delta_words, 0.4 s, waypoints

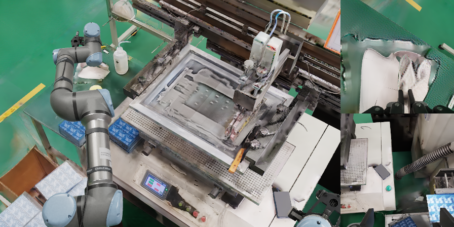R 393 1108 409, 33 86 39, 77 -1 -64, 88. L -418 1669 1520, -18 95 26, 10 -25 96, 9. Camera 1757, 0 82 58, 100 0 0

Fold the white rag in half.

L left 11 down 42 near 28 tipnear 6 ccw 4 tipright 12 close 9
